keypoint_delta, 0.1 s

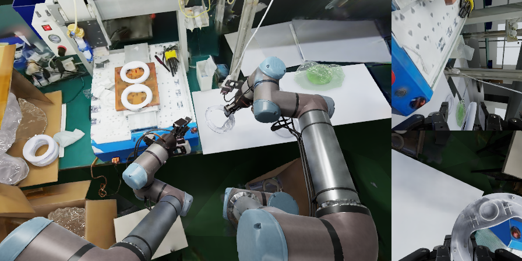R 145 809 462, -30 95 4, -82 -23 -52, 27. L -33 778 393, 53 32 79, 18 -95 27, 46. Camera 1033, 0 91 42, 100 0 0

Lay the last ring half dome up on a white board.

R500500500478494486522507514 L550520479541476467526477499
